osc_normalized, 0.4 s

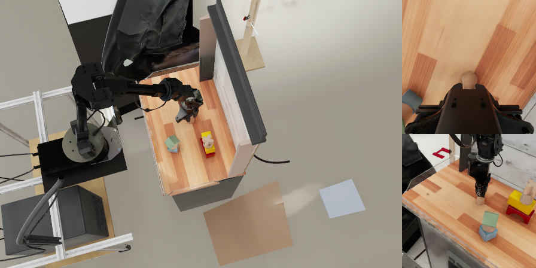R 309 20 47, 1 -1 -100, 92 40 0, 19. Camera 237 -371 1095, 8 29 -95, 96 -27 0

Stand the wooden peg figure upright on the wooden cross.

[0.007, -0.032, 0.211, 0.006, 0.016, 0.011, 0.72]
